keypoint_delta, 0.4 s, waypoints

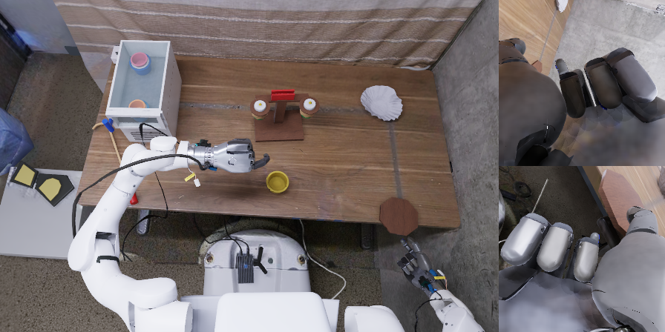R 587 1215 194, -46 -1 89, 0 -100 -1, 50, tips -53 -135 234, -54 -195 235, -22 -142 136, 2 -144 130, 17 -149 127. L 33 927 409, 47 63 62, 83 -55 -8, 46, tips -76 142 216, -75 196 217, -40 149 120, -16 154 117, 1 158 112. Camera 1221, 1 93 38, 100 -1 0

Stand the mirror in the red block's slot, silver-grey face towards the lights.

R487482527501510491496553503t505490497i506513497 L500500500504497500496502500t500500500i500500500
